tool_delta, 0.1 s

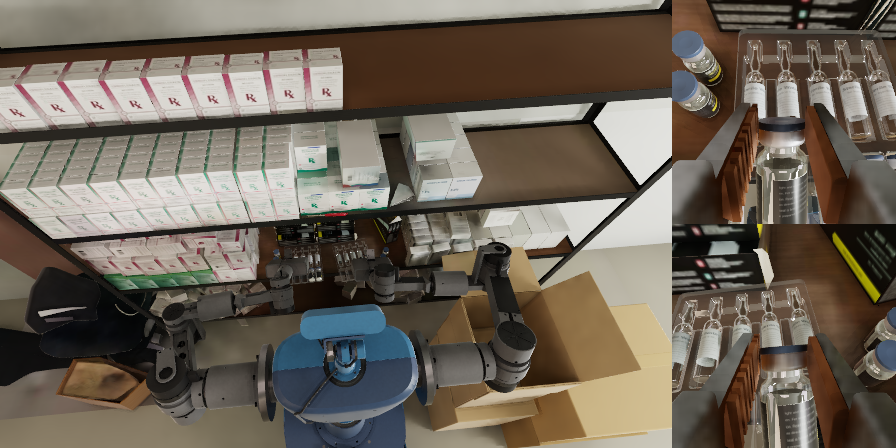R 99 1180 647, -11 61 78, 99 6 9, 20. L -181 1181 632, -1 77 64, 100 -4 7, 19. Camera 1278, -1 83 56, 100 1 0

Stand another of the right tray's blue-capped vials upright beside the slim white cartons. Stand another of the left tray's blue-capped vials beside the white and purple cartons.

R503511498500514503495 L502488498496514501495
